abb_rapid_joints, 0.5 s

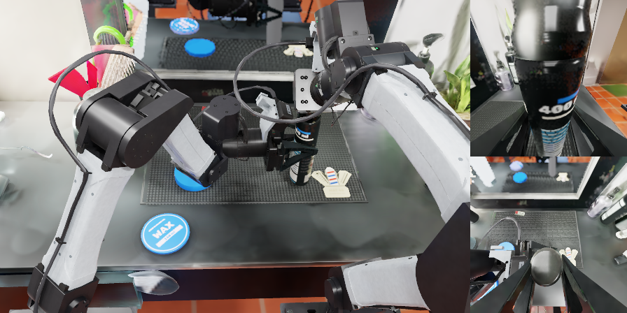R joints 12 65 66 -48 7 8, 313 -184 242, 68 2 -73, 2 -100 0, 37. L joints -40 126 59 66 47 0, 316 -196 129, 5 -100 0, -100 -5 1, 51. Camera -253 4 699, 68 -7 -73, -5 -100 5
T_ROB_R: MoveAbsJ [11.9,65.4,65.9,-48.1,7.4,8.1], vmax, fine, tool0;
T_ROB_R: g_MoveTo 37.1;
T_ROB_L: MoveAbsJ [-40.0,125.9,59.4,66.3,47.3,-0.3], vmax, fine, tool0;
T_ROB_L: g_MoveTo 50.8;

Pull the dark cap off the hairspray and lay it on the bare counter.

T_ROB_R: MoveAbsJ [12.0,67.5,75.1,-55.2,7.7,8.5], vmax, fine, tool0;
T_ROB_R: g_MoveTo 0.0;
T_ROB_L: MoveAbsJ [-40.1,125.9,59.3,66.4,47.1,-0.3], vmax, fine, tool0;
T_ROB_L: g_MoveTo 8.6;
